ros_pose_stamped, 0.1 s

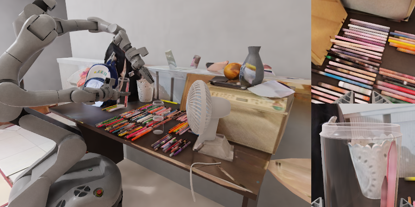R 398 -3 141, 74 64 -18, 63 -76 -14, 82. L 546 -130 223, 42 -45 -79, -74 -67 0, 17. Camera 2 -1239 469, 44 85 -31, 89 -46 0
right_pose: {position: {x: 0.3978, y: -0.0028, z: 0.1409}, orientation: {x: -0.737, y: -0.216, z: -0.583, w: 0.267}}
right_gripper: {position: 0.0824}
left_pose: {position: {x: 0.5456, y: -0.1305, z: 0.2231}, orientation: {x: 0.864, y: -0.383, z: 0.299, w: 0.130}}
left_gripper: {position: 0.0170}

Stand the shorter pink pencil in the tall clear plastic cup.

right_pose: {position: {x: 0.3935, y: 0.0018, z: 0.1335}, orientation: {x: -0.720, y: -0.260, z: -0.604, w: 0.223}}
right_gripper: {position: 0.0773}
left_pose: {position: {x: 0.5457, y: -0.1306, z: 0.2233}, orientation: {x: 0.864, y: -0.383, z: 0.299, w: 0.130}}
left_gripper: {position: 0.0187}
